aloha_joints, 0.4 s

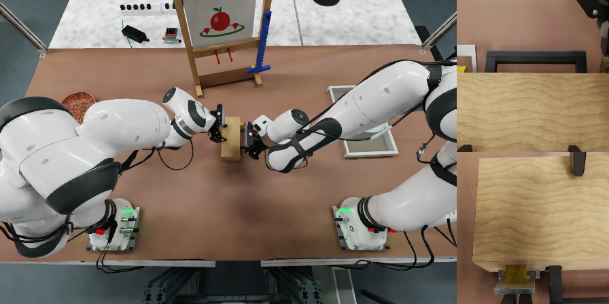R joints 11 25 44 -145 17 185 -56, 283 -60 52, 2 44 -90, 100 -3 1, 5. L joints 94 -29 -143 -126 -89 147 114, 373 45 67, 0 -53 -85, -100 2 -1, 71. Camera -58 18 928, 36 1 -93, 0 -100 -1
[1.632, -0.501, -2.496, -2.202, -1.559, 2.566, 1.984, 0.79, 0.192, 0.442, 0.773, -2.525, 0.304, 3.229, -0.973, 0.06]

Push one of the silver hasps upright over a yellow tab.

[1.640, -0.526, -2.510, -2.181, -1.573, 2.549, 1.990, 0.79, 0.257, 0.424, 0.738, -2.485, 0.319, 3.188, -0.946, 0.07]
